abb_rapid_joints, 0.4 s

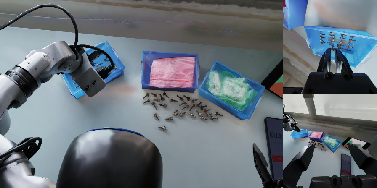R joints 13 -14 -72 -40 24 48 79, 164 -277 204, 90 35 -26, 35 -93 -4, 82. L joints -79 59 -82 19 13 -16 -47, 347 132 63, 26 -18 -95, -60 74 -31, 8. Camera 29 -26 880, 30 3 -95, 8 -100 0
T_ROB_R: MoveAbsJ [12.6,-14.3,-72.0,-40.2,24.0,48.3,78.9], vmax, fine, tool0;
T_ROB_R: g_MoveTo 81.8;
T_ROB_L: MoveAbsJ [-79.4,58.5,-82.1,18.8,13.3,-16.1,-47.3], vmax, fine, tool0;
T_ROB_L: g_MoveTo 8.4;

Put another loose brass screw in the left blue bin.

T_ROB_L: MoveAbsJ [-79.6,58.8,-81.6,18.7,13.3,-16.4,-47.2], vmax, fine, tool0;
T_ROB_L: g_MoveTo 0.0;
